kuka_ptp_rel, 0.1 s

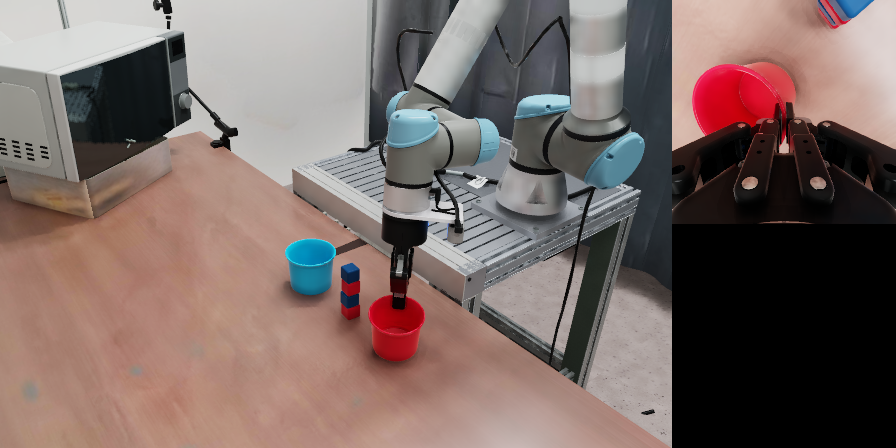R joints -8 -75 132 -153 -83 219, 468 96 77, 11 10 -99, -73 -67 -15, 6. Camera 1054 710 713, -51 -70 -50, -81 59 0

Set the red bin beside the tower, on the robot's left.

PTP_REL {A1 0.02, A2 0.15, A3 0.05, A4 -0.26, A5 0.00, A6 0.02}
GRIP(0.2)
